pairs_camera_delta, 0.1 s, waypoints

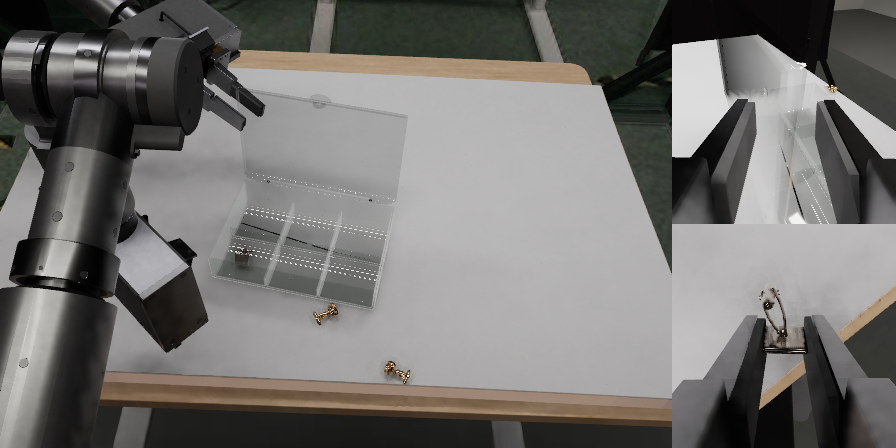R -174 96 620, 1 61 79, 70 56 -44, 13. L -98 -120 681, 77 61 -17, -57 56 -60, 23. Camera 585, 2 -65 -76

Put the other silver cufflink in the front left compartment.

R: position x=+2 y=-1 z=-1 rotation rx=-0.1 ry=+0.0 rz=-0.7 grip=-4 | L: position x=+0 y=+0 z=-2 rotation rx=+0.2 ry=+0.5 rz=+0.1 grip=-1
